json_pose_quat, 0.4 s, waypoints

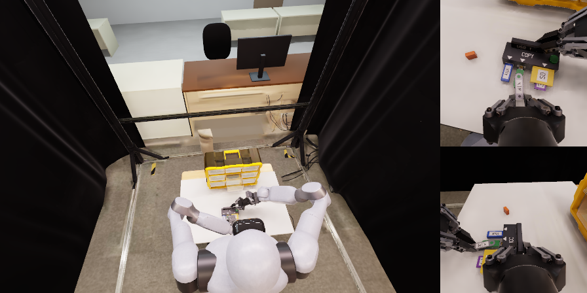R 415 -7 48, 2 76 -65, 100 -2 0, 13. L 304 6 19, 42 8 -91, 23 -97 2, 18. Camera -80 74 1383, 63 -3 -78, -9 -100 -3
{"right": {"position": [0.415, -0.007, 0.048], "rotation": [0.294, -0.648, -0.635, -0.302], "gripper": 0.013}, "left": {"position": [0.304, 0.006, 0.019], "rotation": [0.018, -0.969, -0.115, -0.217], "gripper": 0.018}}

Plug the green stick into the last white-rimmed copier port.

{"right": {"gripper": 0.003}, "left": {"position": [0.310, 0.006, 0.020], "rotation": [0.018, -0.969, -0.115, -0.218], "gripper": 0.003}}
